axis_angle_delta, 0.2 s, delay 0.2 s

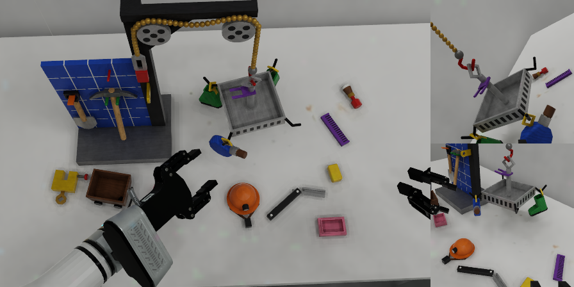R 306 -240 142, 56 59 -58, 72 -69 0, 22. L 355 62 100, 67 -66 -34, -70 -40 -59, 49. Camera 102 53 794, 39 -2 -92, -6 -100 0

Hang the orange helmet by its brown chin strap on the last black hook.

right position: 0.0 0.0 0.0; gripper: 2.2
left position: -0.1 0.2 0.1; rotation: -0.74 0.51 0.44 0.1; gripper: 4.9
